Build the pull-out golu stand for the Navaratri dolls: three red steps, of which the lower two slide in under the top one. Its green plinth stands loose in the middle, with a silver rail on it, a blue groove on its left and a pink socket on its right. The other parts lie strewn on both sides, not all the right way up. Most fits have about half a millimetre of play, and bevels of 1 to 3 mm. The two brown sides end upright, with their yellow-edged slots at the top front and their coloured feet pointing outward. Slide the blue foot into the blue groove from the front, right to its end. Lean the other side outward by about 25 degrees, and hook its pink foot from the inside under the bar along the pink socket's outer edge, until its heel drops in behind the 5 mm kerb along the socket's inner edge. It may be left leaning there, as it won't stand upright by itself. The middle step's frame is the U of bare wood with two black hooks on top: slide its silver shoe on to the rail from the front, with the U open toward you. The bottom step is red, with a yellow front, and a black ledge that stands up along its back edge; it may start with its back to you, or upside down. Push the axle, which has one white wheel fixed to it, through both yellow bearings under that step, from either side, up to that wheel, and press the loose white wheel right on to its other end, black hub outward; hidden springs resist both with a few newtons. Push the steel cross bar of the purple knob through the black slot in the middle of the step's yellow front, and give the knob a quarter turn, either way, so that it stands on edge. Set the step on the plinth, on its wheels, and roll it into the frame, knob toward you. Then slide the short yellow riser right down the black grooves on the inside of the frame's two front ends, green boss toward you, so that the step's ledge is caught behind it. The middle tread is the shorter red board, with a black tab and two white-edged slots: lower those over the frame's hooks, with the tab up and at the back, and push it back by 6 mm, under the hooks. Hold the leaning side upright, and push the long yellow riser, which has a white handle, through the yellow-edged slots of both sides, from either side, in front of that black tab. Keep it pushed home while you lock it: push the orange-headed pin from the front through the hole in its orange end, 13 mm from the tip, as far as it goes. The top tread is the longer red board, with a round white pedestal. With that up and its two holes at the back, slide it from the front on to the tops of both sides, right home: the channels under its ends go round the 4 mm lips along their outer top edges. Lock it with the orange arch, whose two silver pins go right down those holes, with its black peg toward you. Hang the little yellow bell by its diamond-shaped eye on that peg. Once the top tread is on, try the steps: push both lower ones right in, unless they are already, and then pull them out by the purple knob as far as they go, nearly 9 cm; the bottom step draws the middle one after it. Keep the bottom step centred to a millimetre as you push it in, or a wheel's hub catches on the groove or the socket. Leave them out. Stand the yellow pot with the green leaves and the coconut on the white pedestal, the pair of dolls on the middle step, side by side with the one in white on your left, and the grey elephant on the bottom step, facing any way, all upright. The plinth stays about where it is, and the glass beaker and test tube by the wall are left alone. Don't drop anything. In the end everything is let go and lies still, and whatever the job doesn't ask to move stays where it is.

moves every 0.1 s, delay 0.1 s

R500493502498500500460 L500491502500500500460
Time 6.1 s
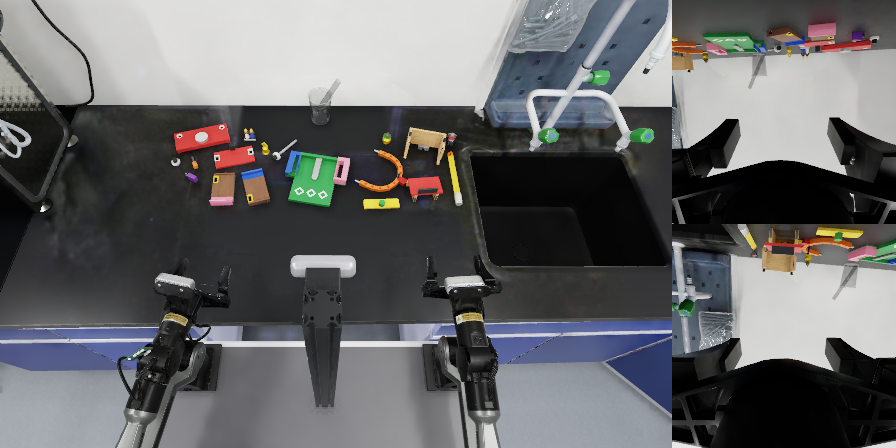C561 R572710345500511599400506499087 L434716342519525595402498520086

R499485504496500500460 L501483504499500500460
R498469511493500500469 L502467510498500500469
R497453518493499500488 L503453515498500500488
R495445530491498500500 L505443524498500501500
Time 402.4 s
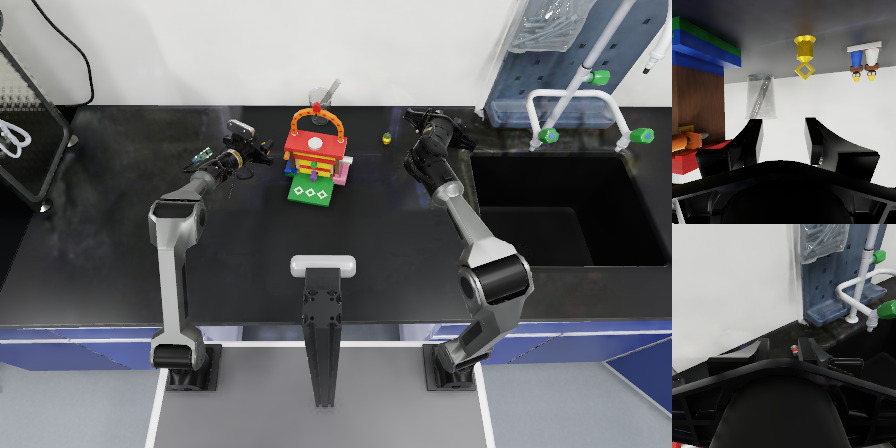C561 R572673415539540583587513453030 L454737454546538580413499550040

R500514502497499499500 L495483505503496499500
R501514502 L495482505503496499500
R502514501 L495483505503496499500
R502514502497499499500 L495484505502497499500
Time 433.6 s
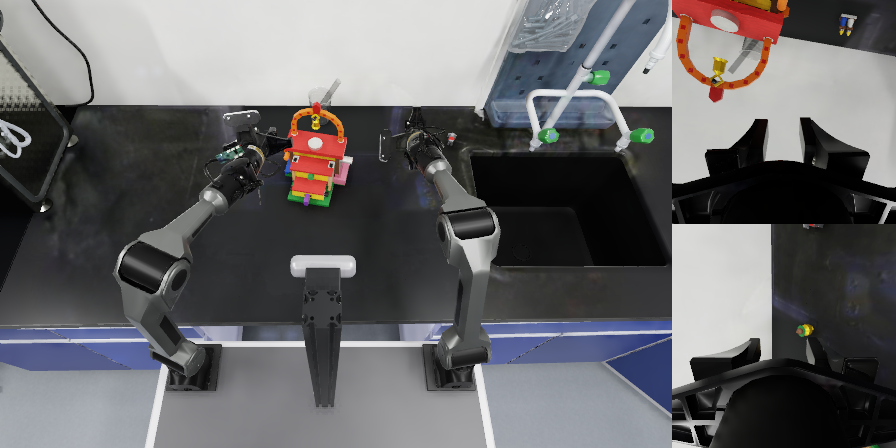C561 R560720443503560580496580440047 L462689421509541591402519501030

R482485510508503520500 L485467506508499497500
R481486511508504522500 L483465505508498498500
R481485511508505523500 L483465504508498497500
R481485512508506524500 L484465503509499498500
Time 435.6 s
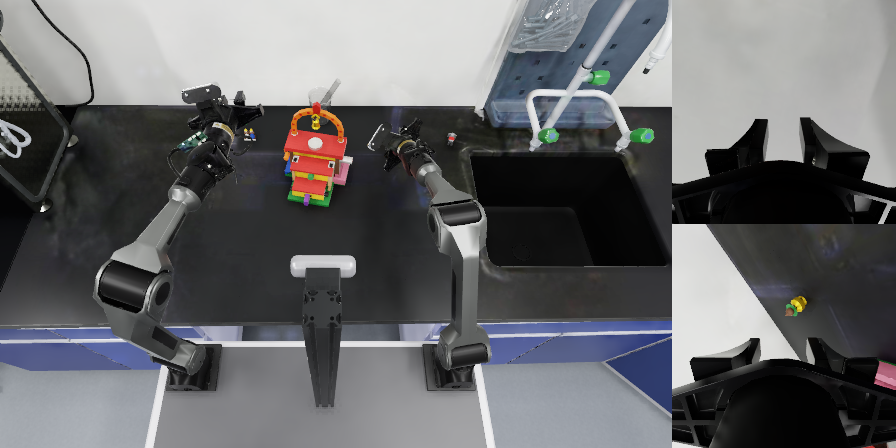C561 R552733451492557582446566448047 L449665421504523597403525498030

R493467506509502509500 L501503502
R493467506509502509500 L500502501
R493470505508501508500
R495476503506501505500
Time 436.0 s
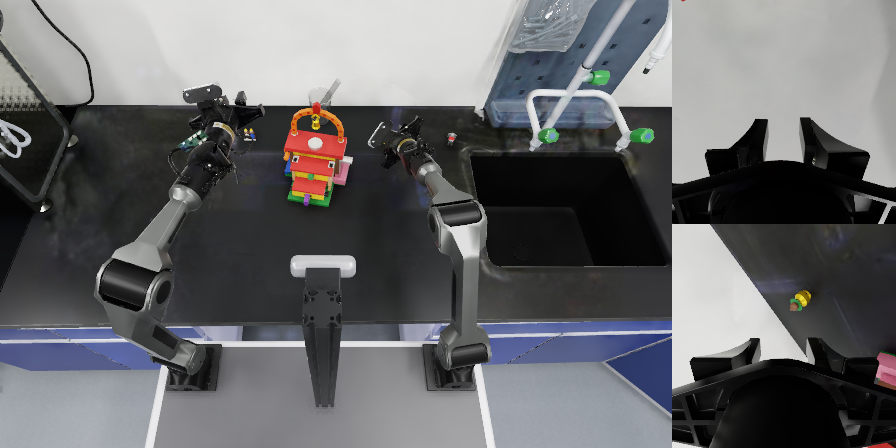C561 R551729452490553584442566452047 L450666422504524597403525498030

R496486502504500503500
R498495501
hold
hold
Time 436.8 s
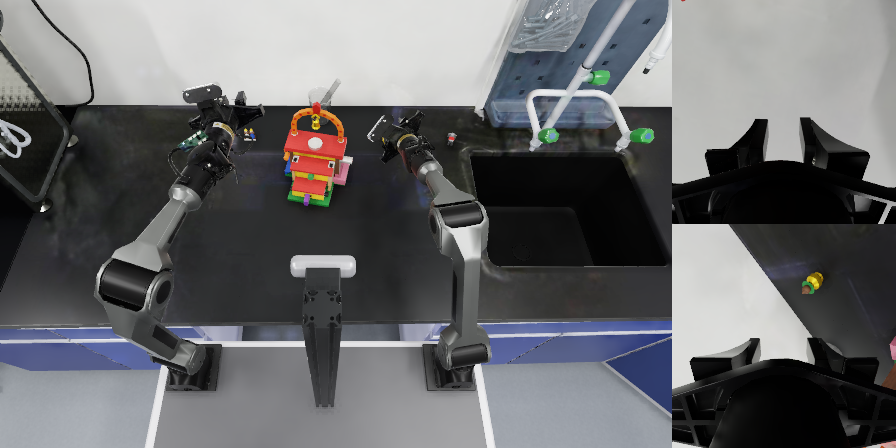C561 R549725453489549586439565455047 L450666422504524597403525498030

R496512508500506514500
R496517511500507518500
R497518512500509521500
R498518512500509522500
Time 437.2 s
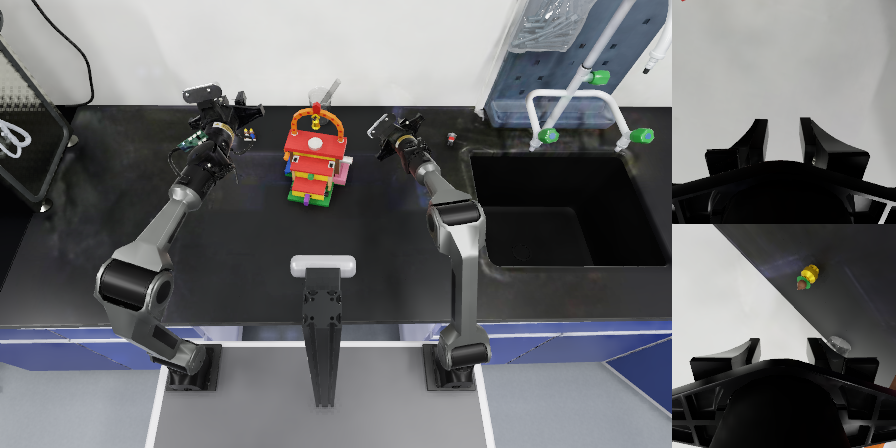C561 R548729456488546588425554461047 L450666422504524597403525498030

R498517512501510522500
R499517513501510522500
R500516514502510522500
R502518514502510522500
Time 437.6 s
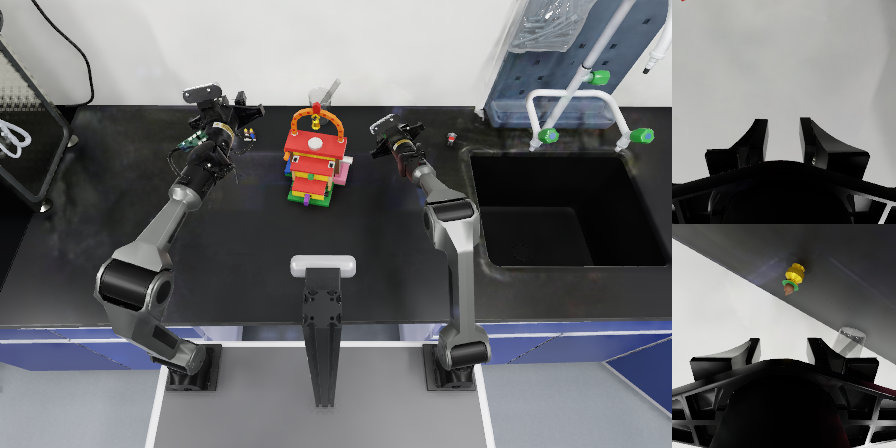C561 R547734460488543590410534472047 L450666422504524597403525498030

R503518514502510521500
R504519514502510521500
R505519515503510521500
R505519515503509518500
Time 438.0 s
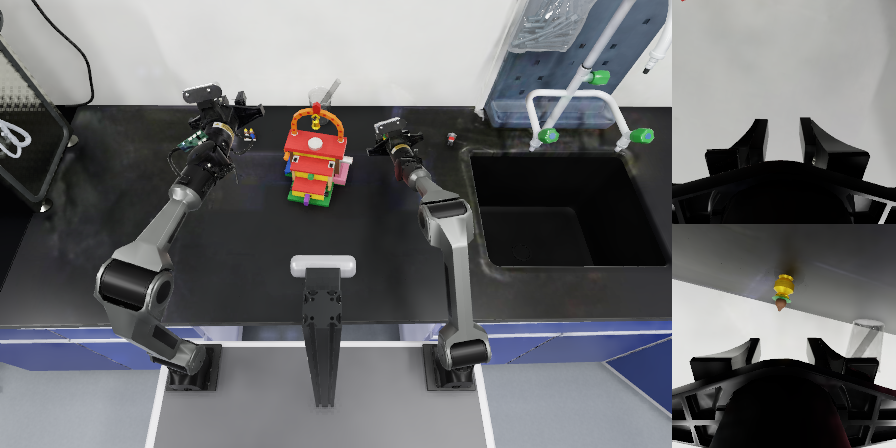C561 R547742464490539592402513484047 L450666422504524597403525498030

R506519514503508516500
R505518513503506511500
R504517513503505508500
R503516513502503503500
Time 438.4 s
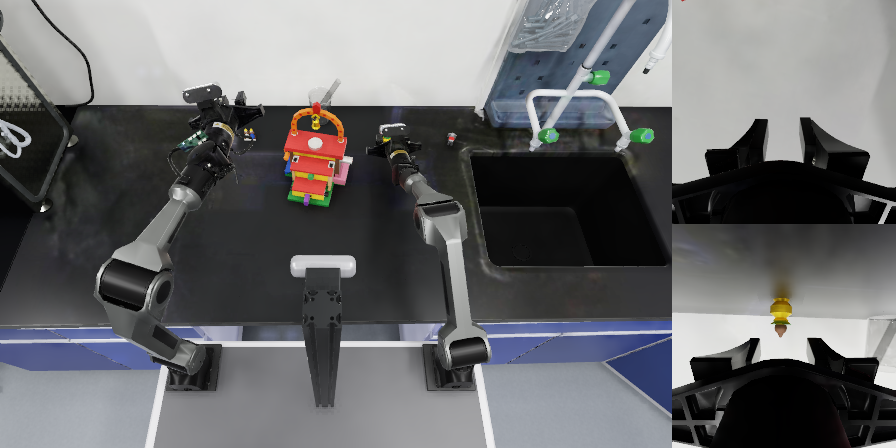C561 R548750468492536593400499492047 L450666422504524597403525498030

R502516513500501501500
R502515513
R502514513
R503512511
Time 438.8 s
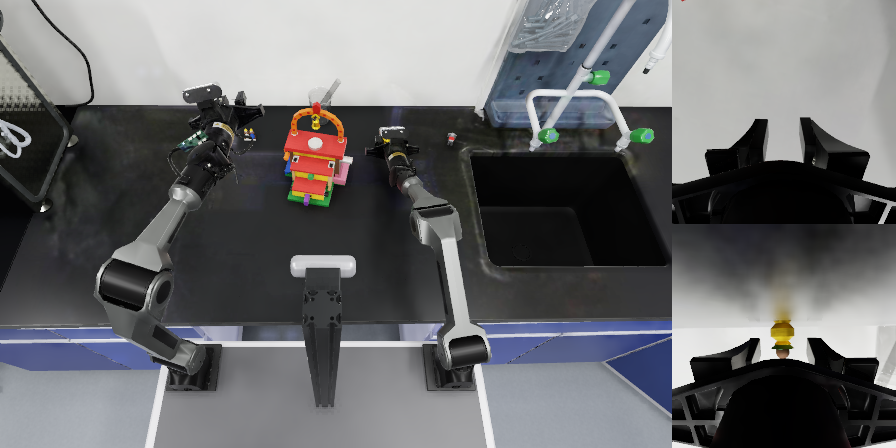C561 R548756472492535593400497493047 L450666422504524597403525498030

R505510509
R506506508
R506503507
R505503504
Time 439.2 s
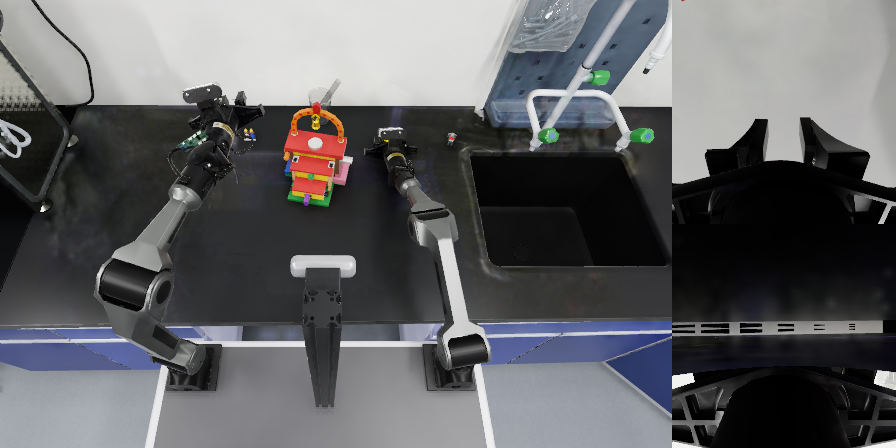C561 R548759475492534594400497493047 L450666422504524597403525498030

R505503501
R503501500500501499500
R501499500
R501500500500500499460
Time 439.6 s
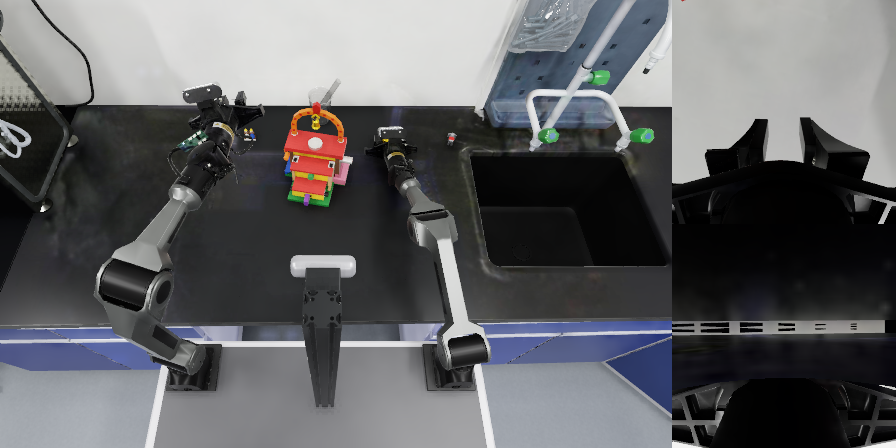C561 R548759476493534594400497493047 L450666422504524597403525498030

R501500500500500499460
R501499500500500500468
R501499500500500499476
R501500500500500499476
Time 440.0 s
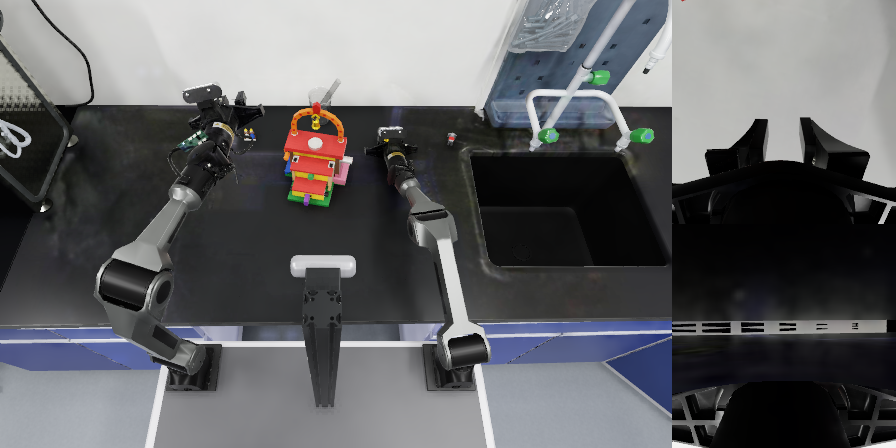C561 R548759476493534594400497494025 L450666422504524597403525498030

R501500500500499499476
R501494499499499499490
R502489497498499499490
R502482498499500499490
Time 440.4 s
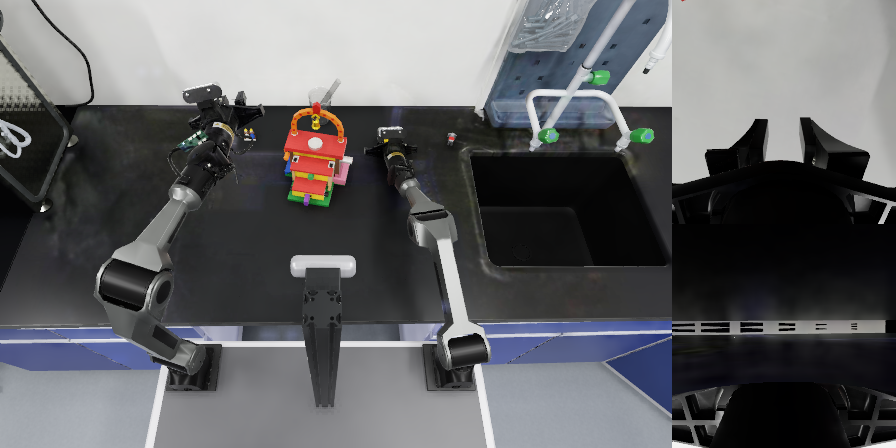C561 R548759475493535594400498493025 L450666422504524597403525498030

R502473500501501500490
R502475502
R502482501
R501489500
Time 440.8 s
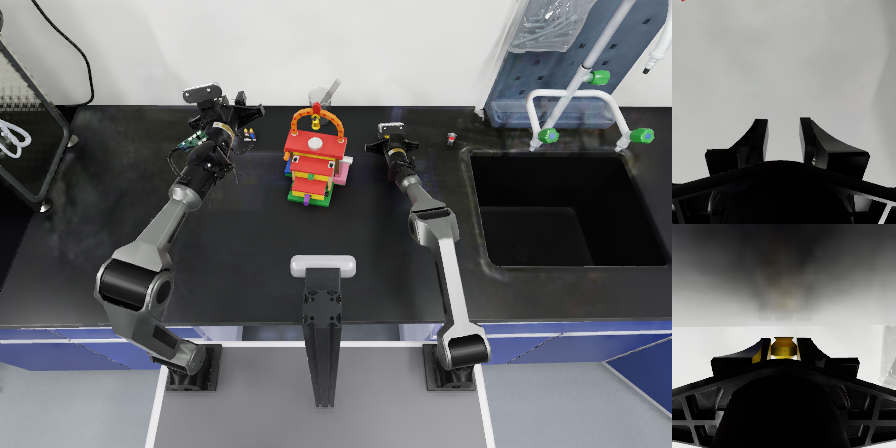C561 R548754476493534594400497494025 L450666422504524597403525498030

R501493500
R501493500
R500492500
R501493500
R501495500
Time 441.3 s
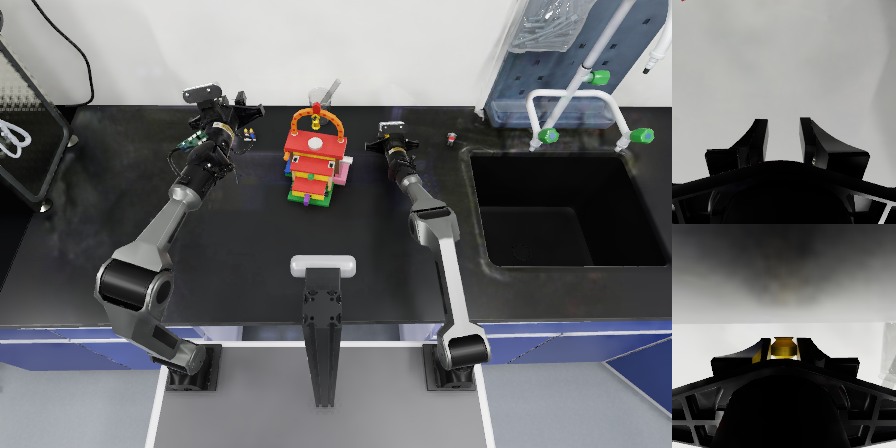C561 R548752476493534594400497494025 L450666422504524597403525498030

R501498500
hold
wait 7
R495493498500499500490
R489486496
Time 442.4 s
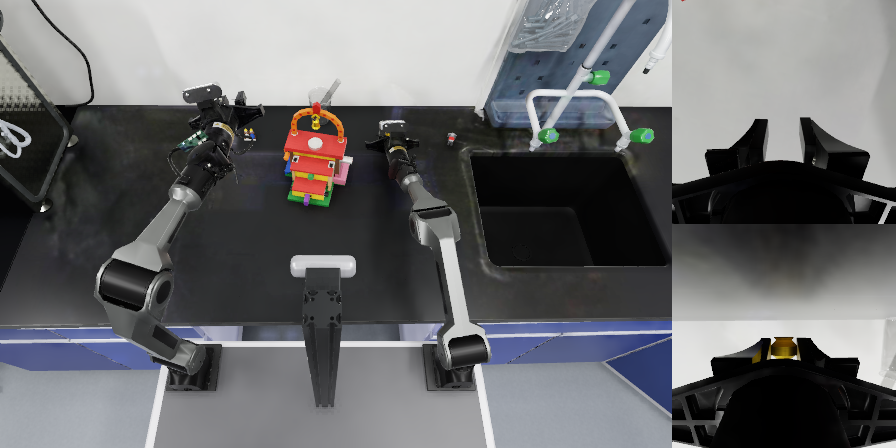C561 R549752475493534594400497494025 L450666422504524597403525498030

R485470490500498500490
R482457484
R484448475501499503490
R487443468501501504490
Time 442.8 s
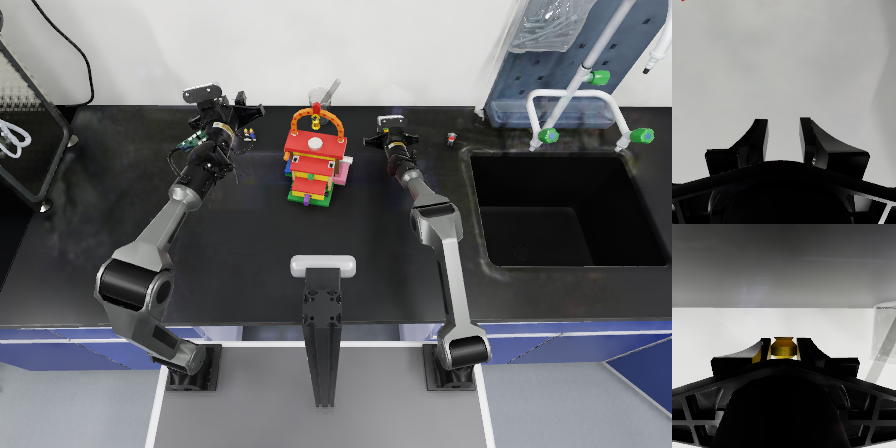C561 R545740471492535593400498492025 L450666422504524597403525498030

R492450459499503505490
R495457453497504505490
R494472453496504504490
R492484456496503502490
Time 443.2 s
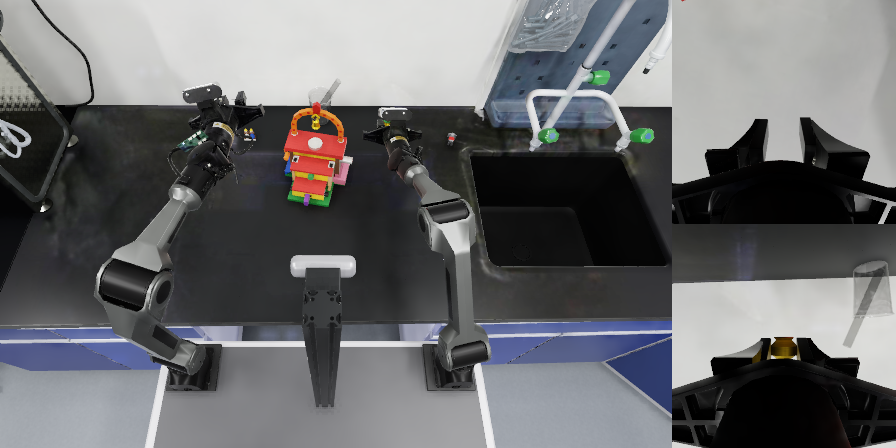C561 R543722457493536593400492496025 L450666422504524597403525498030

R490493459496503502490
R483500461495501500490
R478503463495499500490
R474505464495498499490
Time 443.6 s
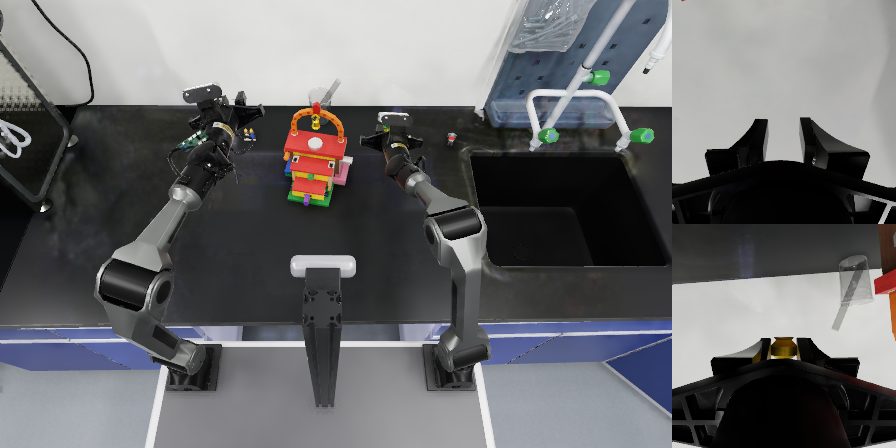C561 R540715443495537593400490499025 L450666422504524597403525498030

R469507467496496498490
R464508470497495497490
R461510473497494496490
R458509478497492496490
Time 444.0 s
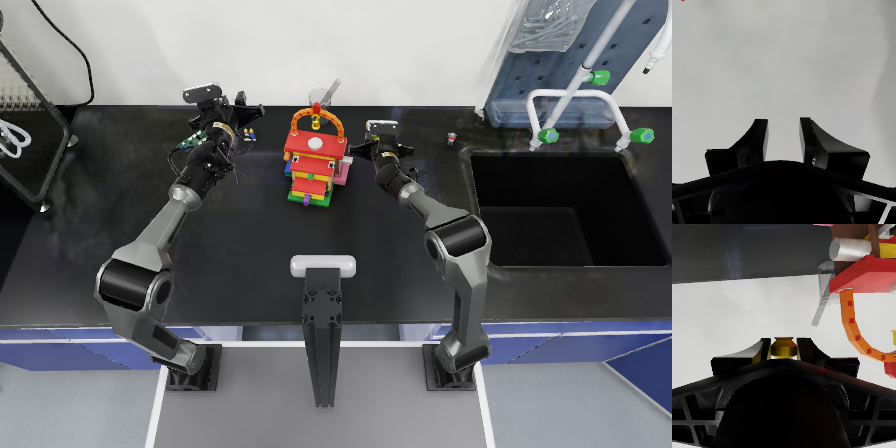C561 R530711433492537593401491495025 L450666422504524597403525498030

R456509483498491496490
R454508486499491496490
R464511491498493497490
R462513495499493497490
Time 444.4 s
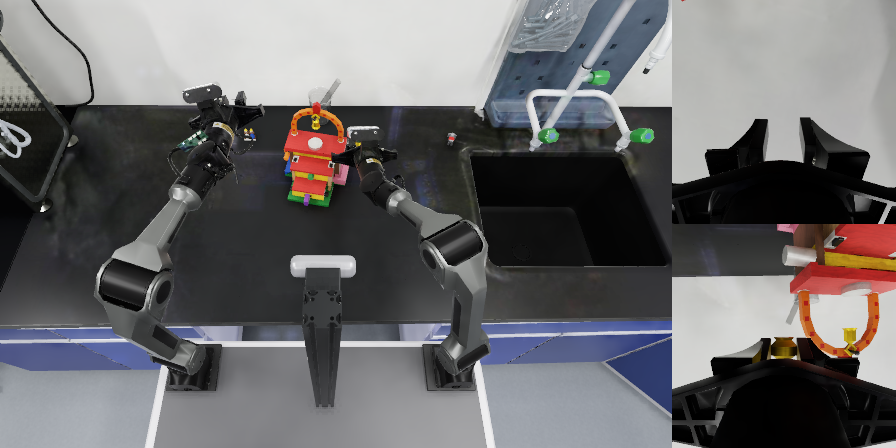C561 R518709427487536592401493488025 L450666422504524597403525498030

R457514499499492497490
R450517500499490496490
R461521501498492496490
R460524505498491496490
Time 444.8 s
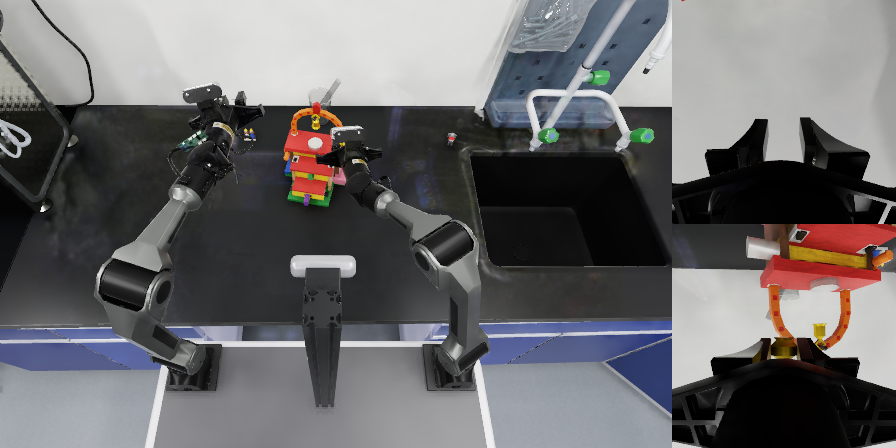C561 R507708427481534592402495482025 L450666422504524597403525498030

R461525510498492496490
R459524512499491496490
R467523506498492497490
R473524507497493497490
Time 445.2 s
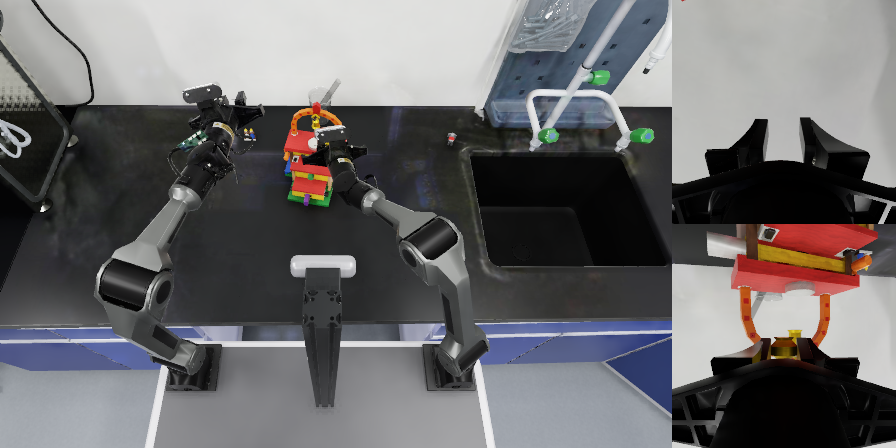C561 R499710430478533592402497478025 L450666422504524597403525498030

R476524509498494498490
R476524510498494498490
R477524508497494498490
R478522506497494498490
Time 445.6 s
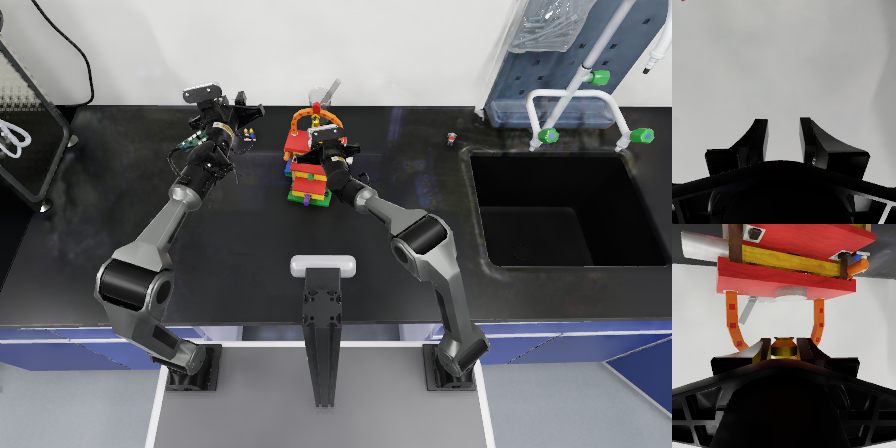C561 R496713434478532592403497477025 L450666422504524597403525498030

R481519503497494498490
R482519502498494498490
R483519503498494498490
R483520504498494498490
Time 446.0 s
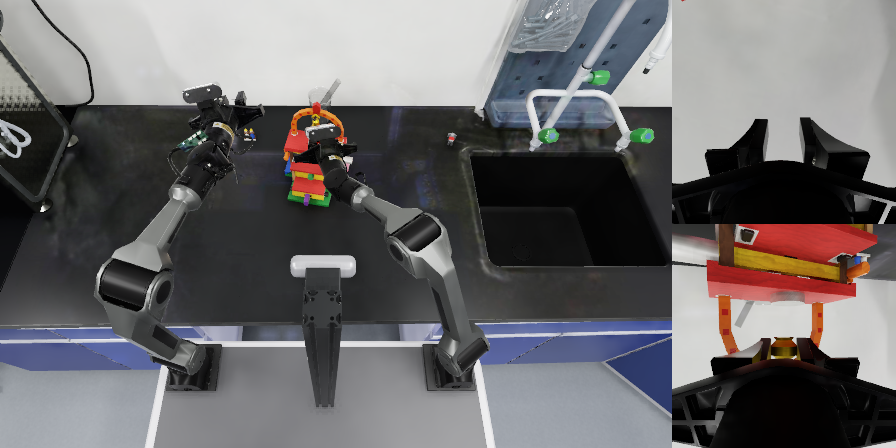C561 R494715436477532592403498477025 L450666422504524597403525498030

R483519505497494498490
R485518503497494499490
R487516501497494498490
R488515500497495499490
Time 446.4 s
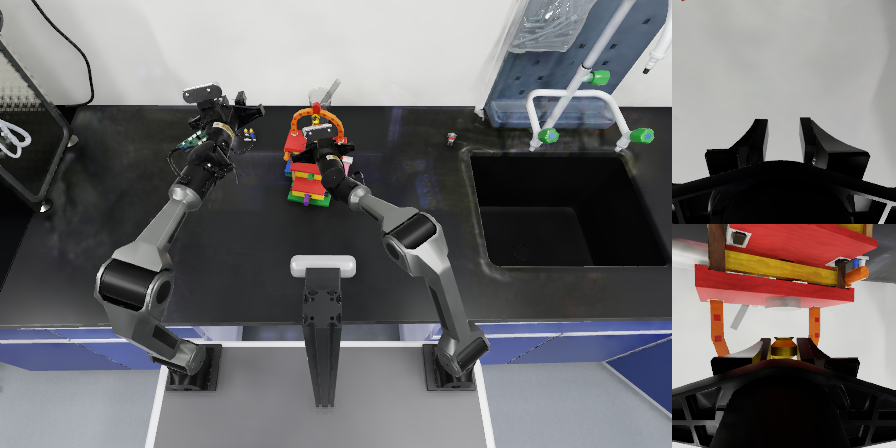C561 R493716437476532592403498476025 L450666422504524597403525498030

R489513499498495499490
R489513499498495499490
R489514499497495499490
R491512499498496498490
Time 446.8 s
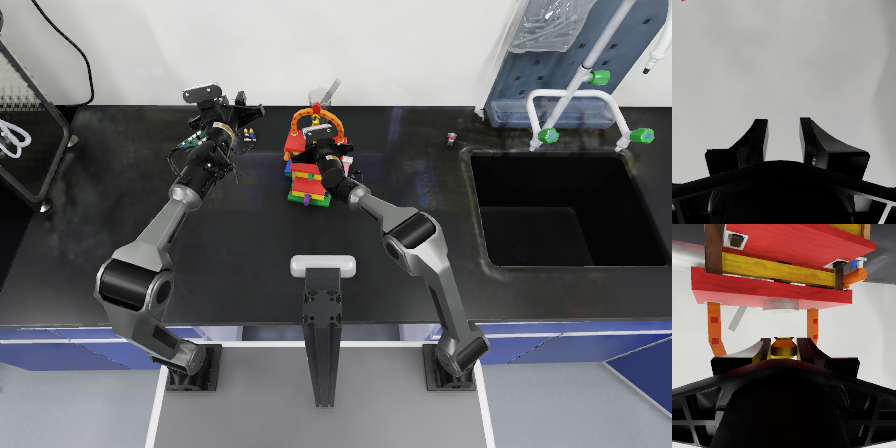C561 R492717437475533591403498474025 L450666422504524597403525498030

R494507499
R498502500
hold
hold
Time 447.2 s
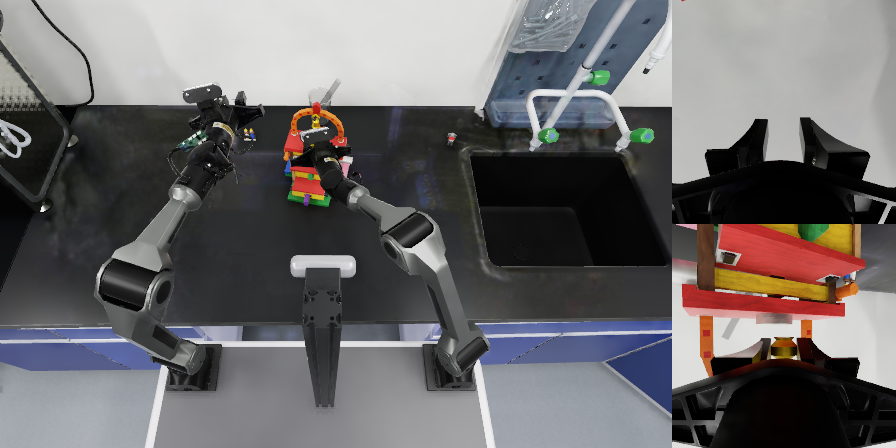C561 R490720437473534590404498472025 L450666422504524597403525498030

hold
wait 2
R500501503499501501490
R501502506
R502504508499502501490
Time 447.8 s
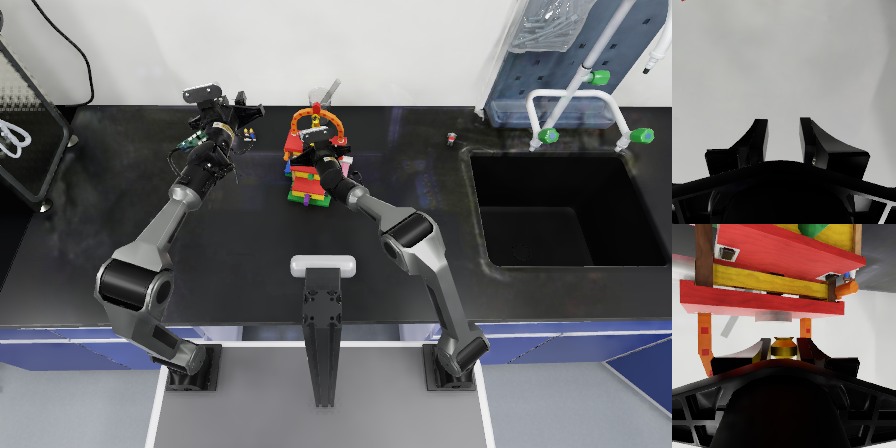C561 R490719438473534590404498472025 L450666422504524597403525498030

R503507510498503501490
R504507511498503501490
R505506511499503501490
R505505509
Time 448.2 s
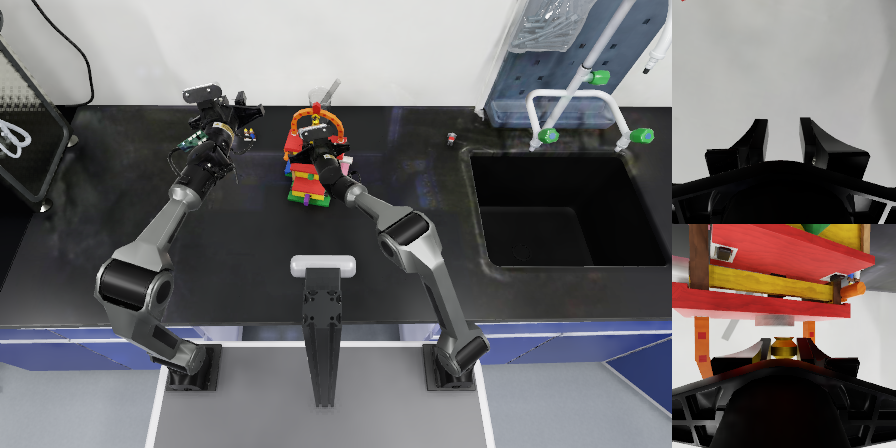C561 R490721441475535590404498474025 L450666422504524597403525498030

R504504508500501500490
R504506505
R505508502499501500490
R504508501
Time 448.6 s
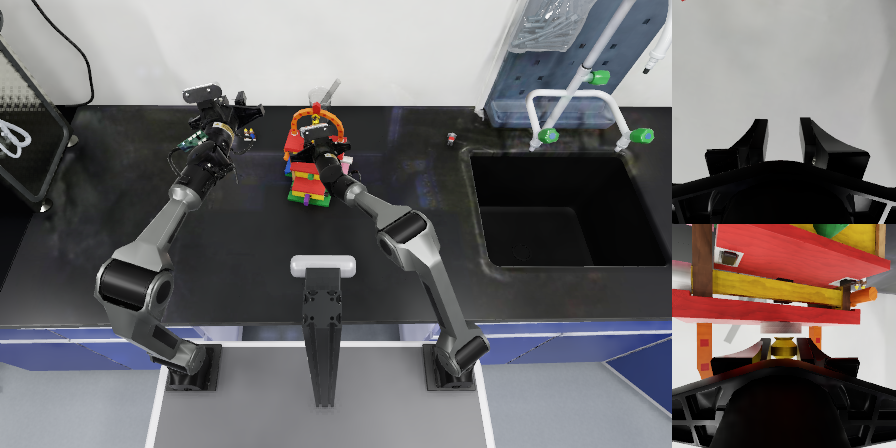C561 R491723443476535591403499474025 L450666422504524597403525498030

R504507500499502501490
R502504500499501501490
R501501500
R501501500500500500525
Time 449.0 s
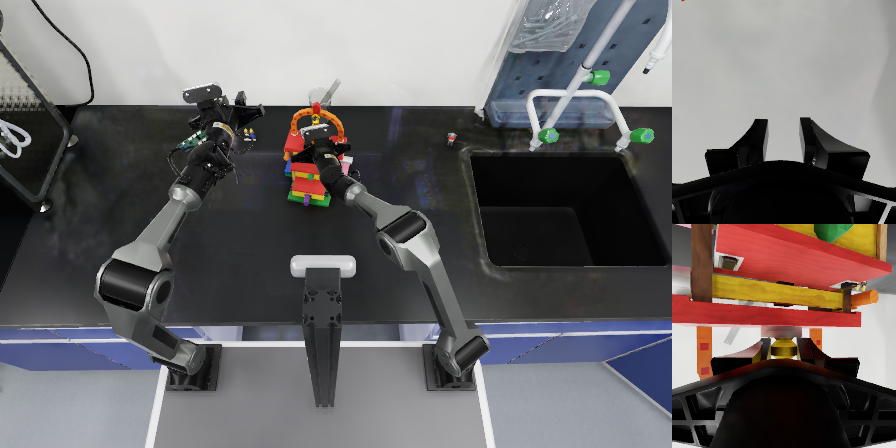C561 R491723443475534591403499474025 L450666422504524597403525498030

R501501500500500500525
R501501500499500501520
R501502500
R501502500
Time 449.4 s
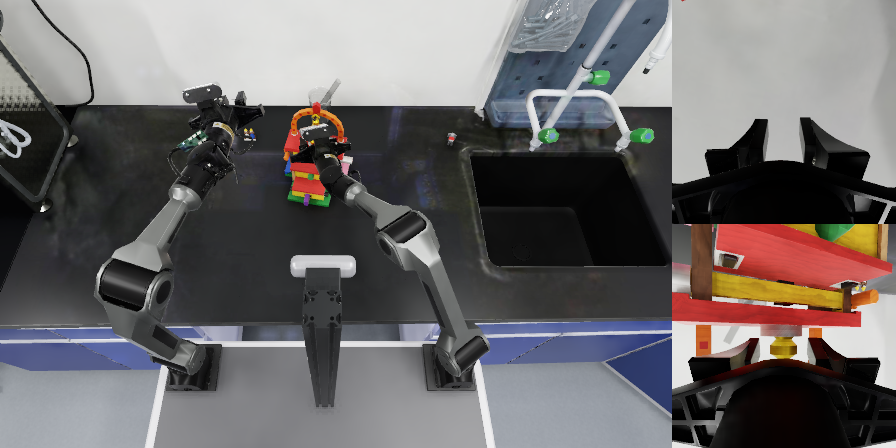C561 R491723443475534591403499474049 L450666422504524597403525498030

R502502500
R501502500
R502495495
R502489490500501500500
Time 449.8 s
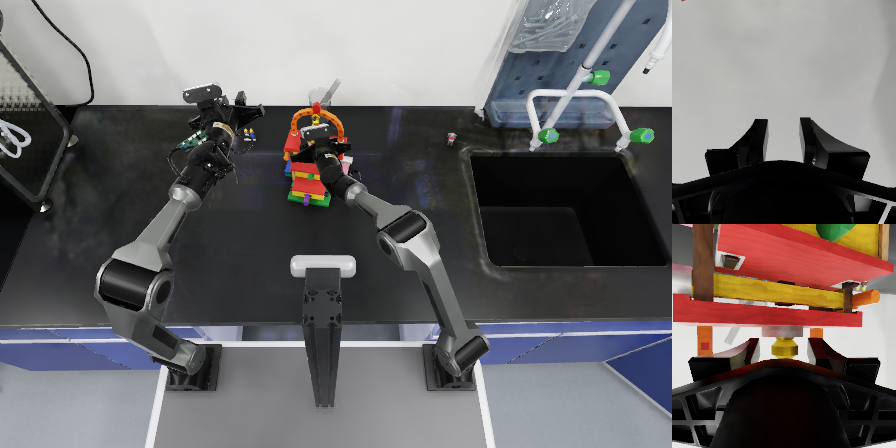C561 R491723443475535591403498474049 L450666422504524597403525498030

R504483485
R504478483
R503478484
R503481486500500499500
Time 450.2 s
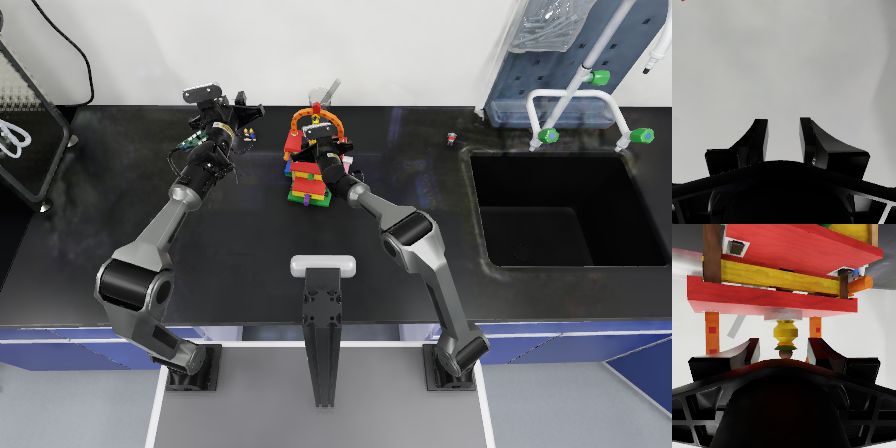C561 R492717439475534591403497475049 L450666422504524597403525498030

R502490490
R501497494
R499501496
R499503496
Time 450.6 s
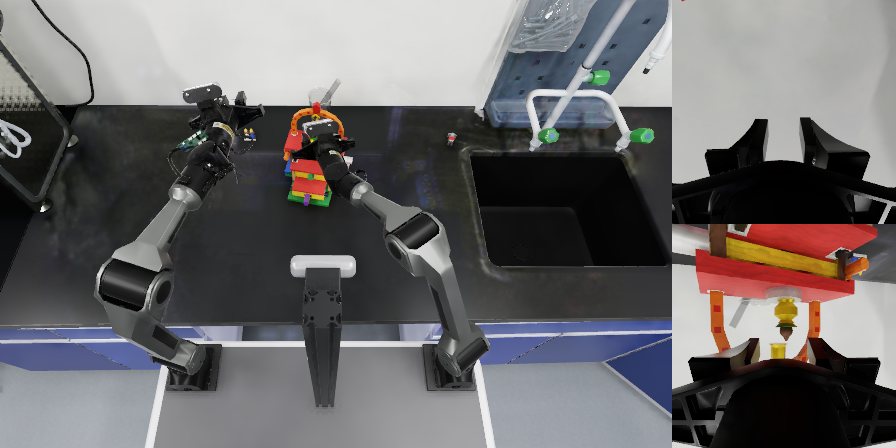C561 R493714437476534591403497475049 L450666422504524597403525498030

R499503497
R499503497
R499501497
R499501498
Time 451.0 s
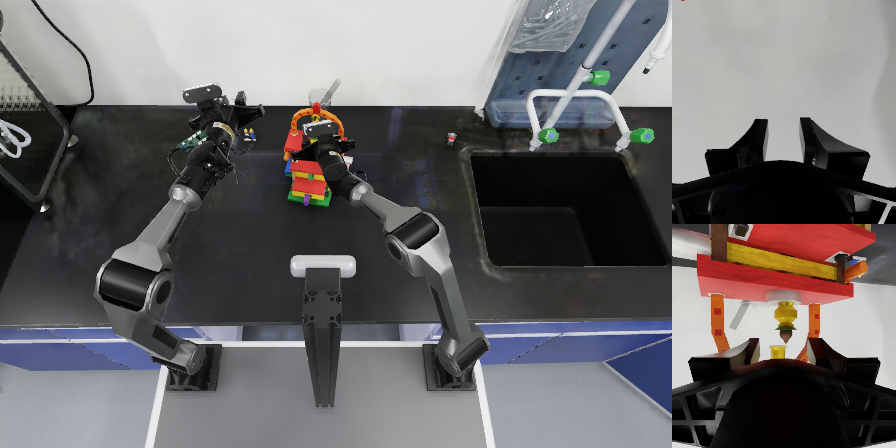C561 R493714437476535591403498475049 L450666422504524597403525498030

hold
hold
hold
hold
R503492497501500501500 L504506507499502500522
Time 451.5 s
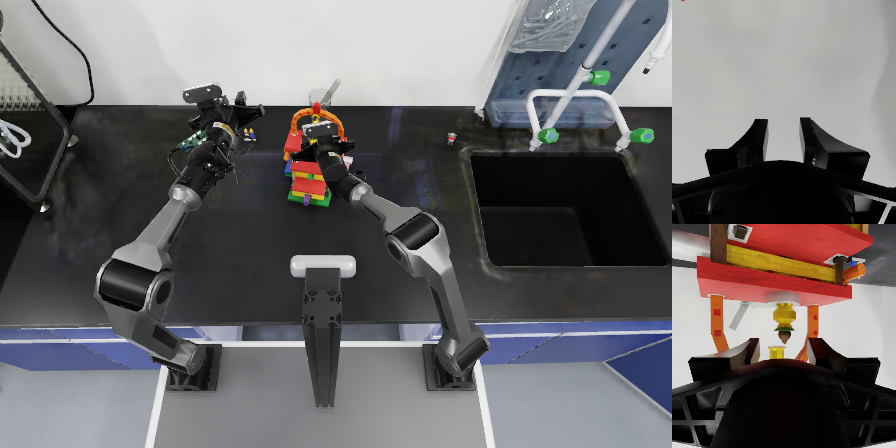C561 R493715436476535591403498475049 L450666422504524597403525498030

R506485494 L508512513499503501522
R514475493502502502500 L513521521497506502510
R521468495503503502500 L516528525496507502500
R525469497503504503500 L515527525496507502500
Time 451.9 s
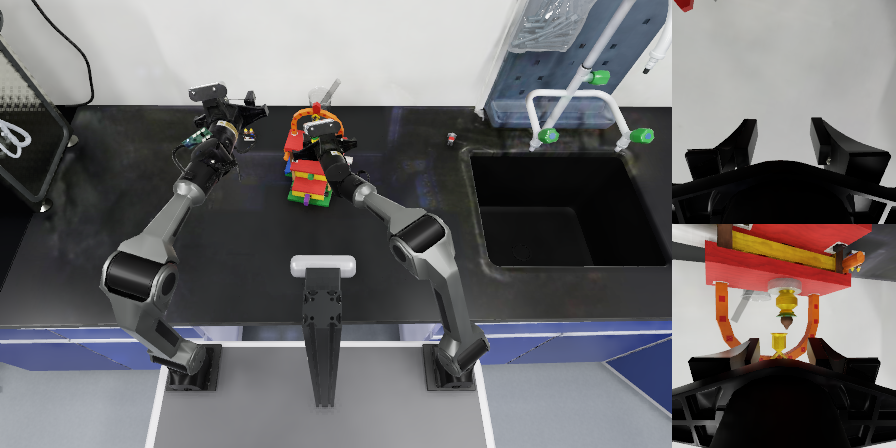C561 R495709434476533591403498475049 L452671426508526596403524501051

R530470500503505503500 L515528525497507501500
R533472502503505503500 L515527525499508501500
R533472502504505502500 L515527526499509501500
R525482502502504502500 L512517518500507500500
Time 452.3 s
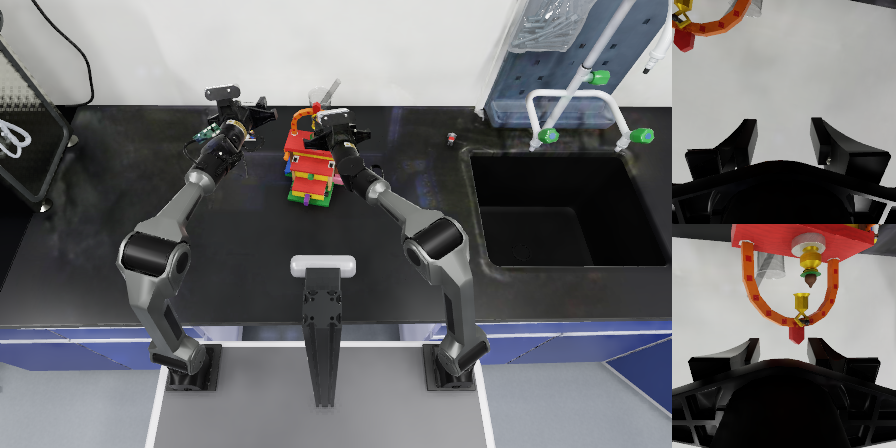C561 R503697434479528594402496479049 L456683435514532594403521507051

R523483502502504502500 L510515518501506500500
R525482501502504502500 L509516520502506499500
R530479502503504502500 L510519524503507499500
R524485502502503502500 L508513517503505498500
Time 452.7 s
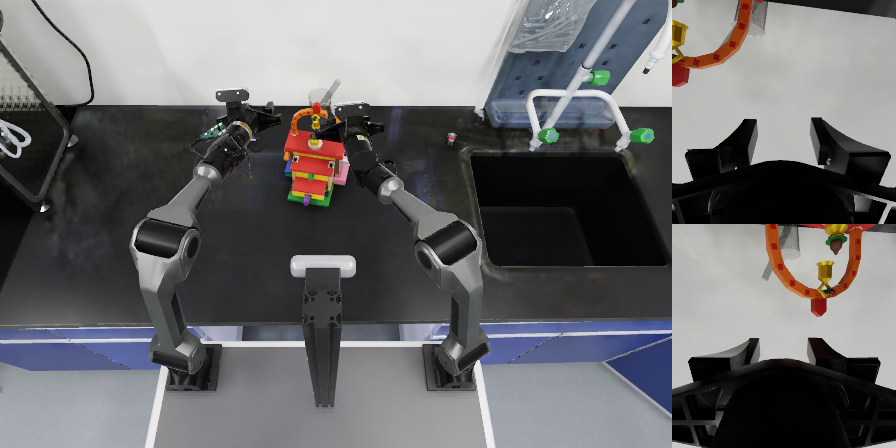C561 R513687433483523596401494484049 L459695443520534592403519514051

R524486502502503502500 L506512517504504498500
R525485500502503502500 L503512518506504498500
R529482500502504502500 L502515522508503498500
R521488501501503501500 L501507516507502498500
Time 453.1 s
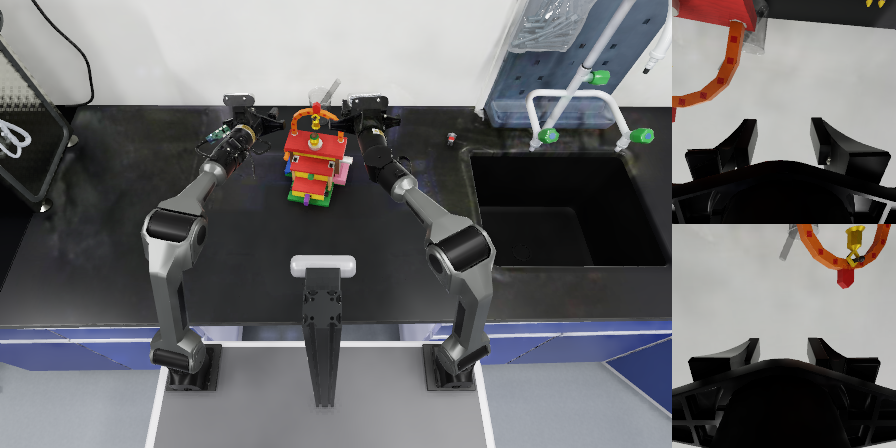C561 R522678433488518598401492489049 L460706450523535591403517518051

R522488500501503501500 L498504516508501498500
R525488498501503501500 L496501518510500497500
R530485497502504502500 L494503521512500498500
R522491499501502501500 L495495515510499497500
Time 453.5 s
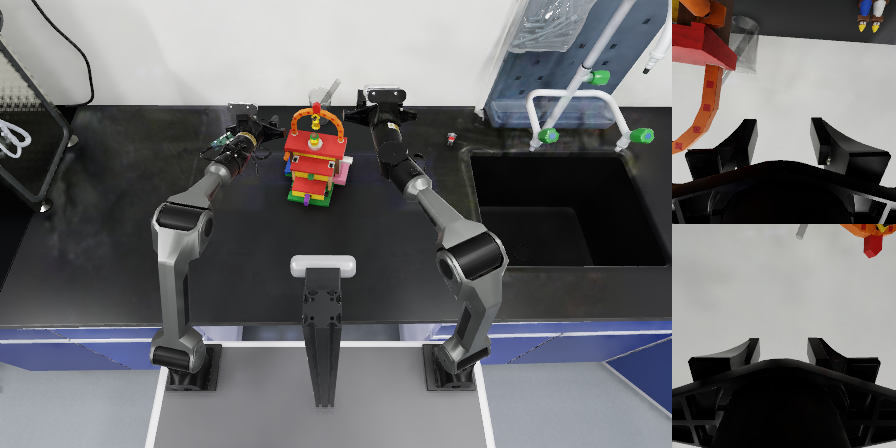C561 R531670431492513599401491494049 L458718455523535591403514519051

R521491497501503501500 L493492513510498497500
R521491495501503501500 L492486513511498497500
R523490495501503501500 L492484514513498497500
R518495498501503501500 L493481511512498497500
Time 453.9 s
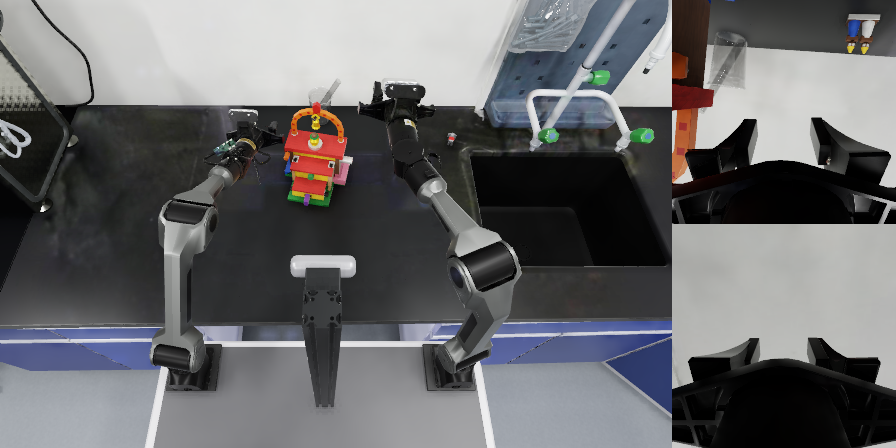C561 R539662428496508600401489497049 L455726459521534592402511518051

R515499499500502501500 L494478509511498497500
R512503500499502500500 L495473507510498497500
R512504501499502500500 L496471507511498496500
R510505502 L496470506511498496500
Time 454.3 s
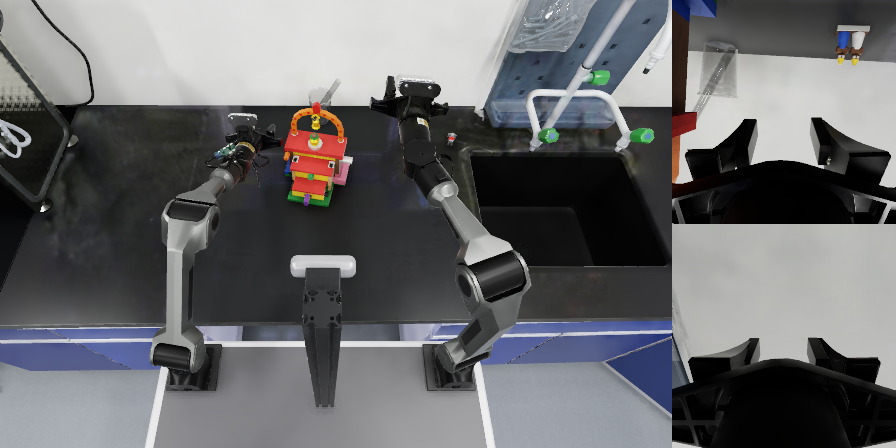C561 R544657426499505600401488500049 L454730460519533592402510517051

R508507503498501500500 L497470506510498496500
R505510505 L498468505510499496500
R503511506498500500500 L499466504510499496500
R503511506 L499465503510499495500
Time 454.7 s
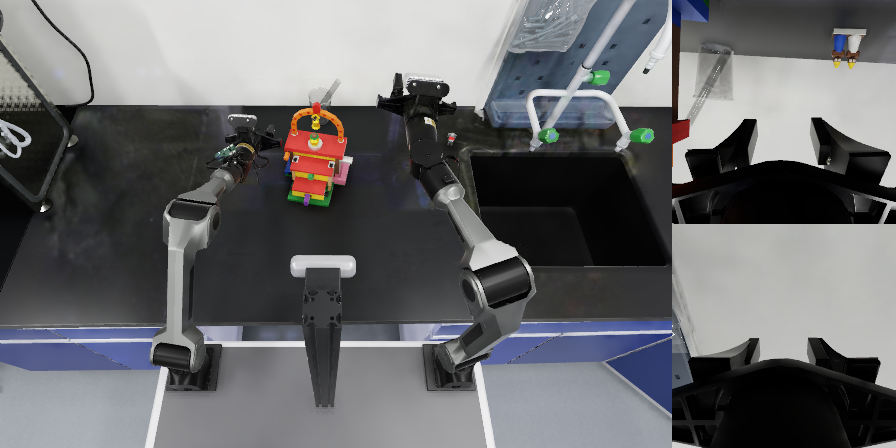C561 R547654424501503600401487501049 L453732461519533593402509517051

R504511505498500500500 L500465503510499496500
R504510505 L500465503509499496500
R502511506 L500466503509499496500
R500513507497500499500 L500469502508499496500
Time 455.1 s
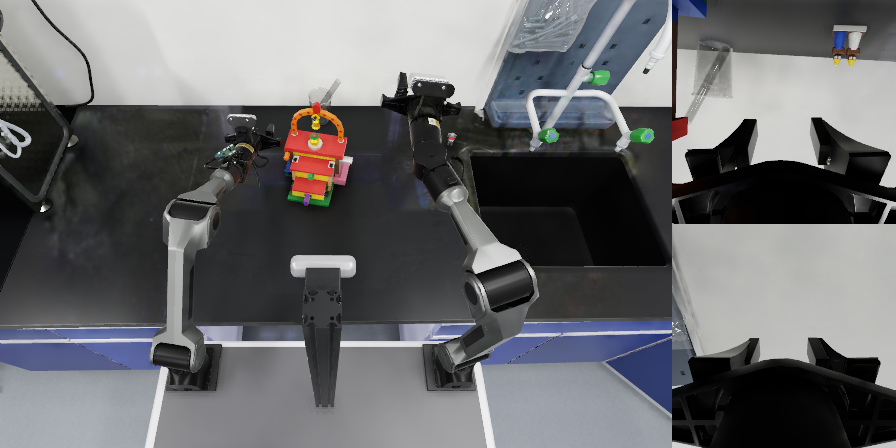C561 R549652423502502600401486502049 L453730461519530593402510516051

R497515508496500499500 L500474501507500497500
R497516509496499499500 L500483501504500498500
R497516509496499499500 L500493500
R496515509497499499500
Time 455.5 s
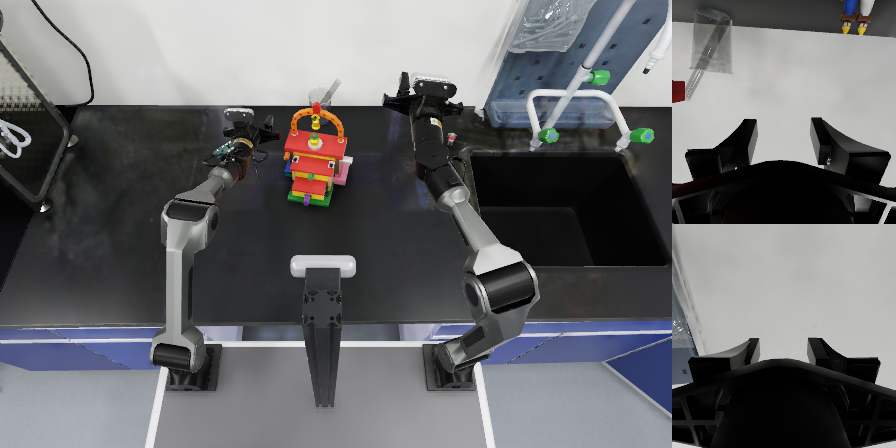C561 R549652423502502600401486503049 L453723462519524595402512517051

R497514509497499499500 L500502500
R497512508 L500502500
R498507505
R499502502 L500502500
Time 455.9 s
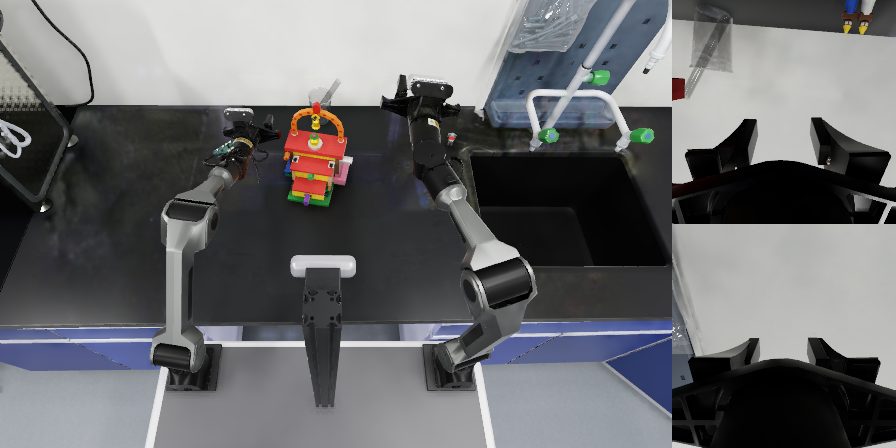C561 R548656425502505600401487503049 L453723462519524595402512516051

hold
R500498500
hold
hold
